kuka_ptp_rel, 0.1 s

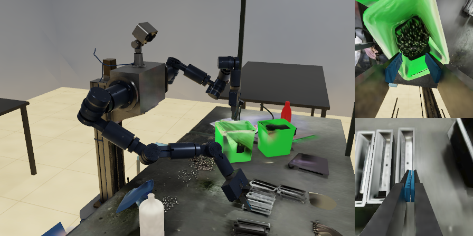R joints 147 -104 38 35 9 -61 -128, 728 -225 22, 57 -4 -82, -8 -100 0, 2. L joints -153 -84 141 -92 -59 123 -74, 519 271 262, 1 0 -100, 12 -99 1, 41. Torso joints 529. Base. Camera 935 -1522 911, -37 86 -34, 92 39 0

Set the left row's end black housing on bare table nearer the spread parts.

R: PTP_REL {A1 0.23, A2 0.01, A3 0.20, A4 1.11, A5 0.15, A6 -1.12, A7 -0.15}
R: GRIP(0.0)
L: GRIP(39.9)
